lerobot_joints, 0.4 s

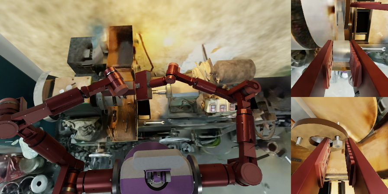R joints 3 76 15 -86 92 53 -27, 490 122 207, 16 76 -62, 97 1 26, 17. L joints -68 74 33 -101 -144 76 -61, 416 156 274, 9 0 -100, 0 -100 0, 16. Camera 62 32 1105, 38 -1 -92, -5 -100 -1
{"right_j1.pos": 2.5, "right_j2.pos": 76.2, "right_j3.pos": 15.0, "right_j4.pos": -86.5, "right_j5.pos": 92.2, "right_j6.pos": 52.8, "right_j7.pos": -26.8, "right_grip.pos": 18, "left_j1.pos": -68.4, "left_j2.pos": 74.0, "left_j3.pos": 32.6, "left_j4.pos": -100.6, "left_j5.pos": -143.6, "left_j6.pos": 75.8, "left_j7.pos": -60.5, "left_grip.pos": 18}

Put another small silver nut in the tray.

{"right_j1.pos": 2.4, "right_j2.pos": 76.4, "right_j3.pos": 14.9, "right_j4.pos": -86.3, "right_j5.pos": 92.1, "right_j6.pos": 52.7, "right_j7.pos": -26.8, "right_grip.pos": 0, "left_j1.pos": -68.4, "left_j2.pos": 74.0, "left_j3.pos": 32.6, "left_j4.pos": -100.6, "left_j5.pos": -143.6, "left_j6.pos": 75.8, "left_j7.pos": -60.5, "left_grip.pos": 0}
